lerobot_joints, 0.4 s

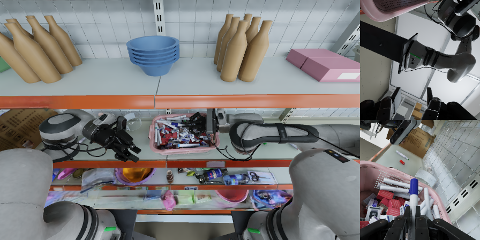R joints 105 -87 -123 -150 -48 182 -101, 429 -14 119, 22 93 -29, 87 -5 49, 13. L joints -67 -74 109 -155 14 108 0, 216 171 184, -45 -88 -17, 25 -30 92, 45. Camera -29 2 622, 70 1 -71, 1 -100 -1
{"right_j1.pos": 104.8, "right_j2.pos": -87.3, "right_j3.pos": -123.1, "right_j4.pos": -150.3, "right_j5.pos": -48.2, "right_j6.pos": 182.4, "right_j7.pos": -101.3, "right_grip.pos": 14, "left_j1.pos": -67.4, "left_j2.pos": -73.8, "left_j3.pos": 109.1, "left_j4.pos": -155.4, "left_j5.pos": 13.6, "left_j6.pos": 107.6, "left_j7.pos": -0.4, "left_grip.pos": 51}

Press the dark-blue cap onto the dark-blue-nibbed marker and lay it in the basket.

{"right_j1.pos": 107.9, "right_j2.pos": -87.9, "right_j3.pos": -123.3, "right_j4.pos": -147.4, "right_j5.pos": -49.0, "right_j6.pos": 186.2, "right_j7.pos": -102.2, "right_grip.pos": 0, "left_j1.pos": -67.7, "left_j2.pos": -73.9, "left_j3.pos": 109.4, "left_j4.pos": -155.4, "left_j5.pos": 13.6, "left_j6.pos": 107.7, "left_j7.pos": -0.4, "left_grip.pos": 50}
